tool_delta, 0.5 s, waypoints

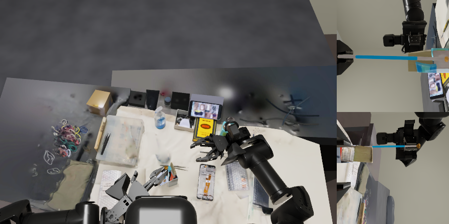R 117 996 335, -94 -1 -33, -33 1 94, 51. L -10 878 229, 73 -3 68, -68 0 73, 5. Camera 1179, 1 89 47, 100 -1 0

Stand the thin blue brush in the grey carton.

R500500500500500500499 L508501529492500500495
